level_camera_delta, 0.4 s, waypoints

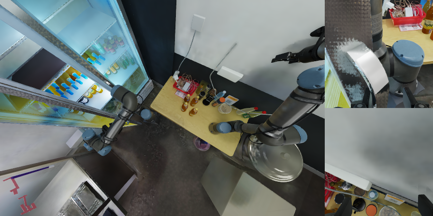R 666 521 411, 6 89 46, 99 1 -16, 88. L -498 891 85, 51 57 64, 78 0 -63, 45. Camera 1226, -9 96 26, 100 9 0

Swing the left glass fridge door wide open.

L501500471500502500499
